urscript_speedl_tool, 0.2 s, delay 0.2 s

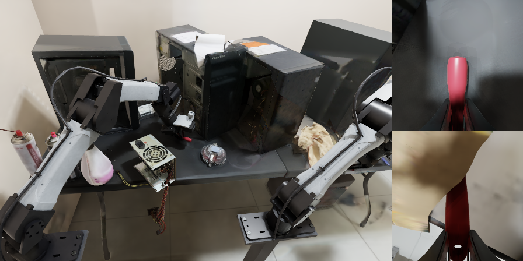R 620 530 515, -16 96 22, 83 1 56, 18. L -22 552 654, 48 88 4, -33 22 -92, 13. Camera 566, 4 62 78, 100 -7 0

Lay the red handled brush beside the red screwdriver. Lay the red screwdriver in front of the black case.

speedl(in_tool([-0.107, 0.047, -0.037, -0.03, 0.01, 0.16]), a=5) # right
rq_move(255) # right
speedl(in_tool([-0.071, 0.053, -0.091, 0.15, -0.08, -0.43]), a=5) # left
rq_move(255) # left
